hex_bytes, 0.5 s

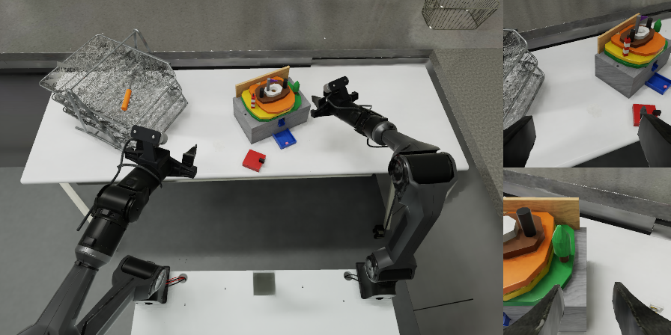R 224 733 662, -41 42 81, 89 -2 46, 38. L -169 602 388, 25 46 85, 95 3 -30, 83. Camera 895, 1 87 49, 100 -1 0

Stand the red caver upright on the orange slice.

6CCA8683C4915BB91784080080080080080080029A
